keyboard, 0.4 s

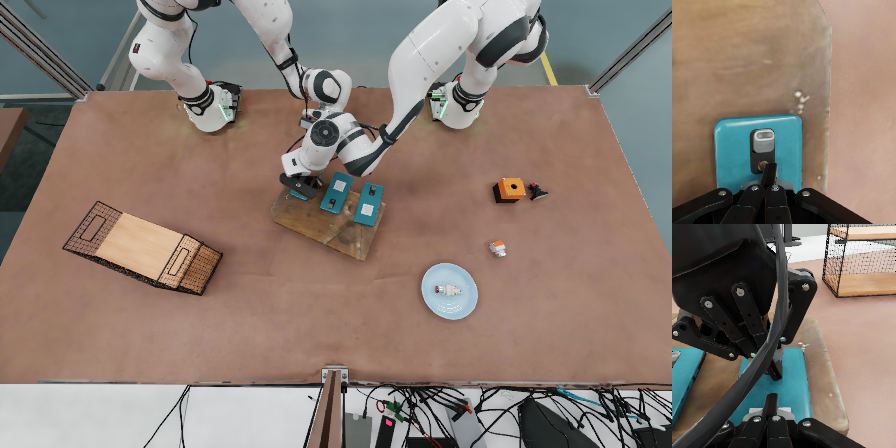R -117 853 522, -38 48 -79, -90 -1 43, 0. L -139 853 476, -30 94 14, -85 -34 41, 0. Camera 934, -2 94 35, 100 2 0

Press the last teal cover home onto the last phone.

R> r8 z40 L> x1
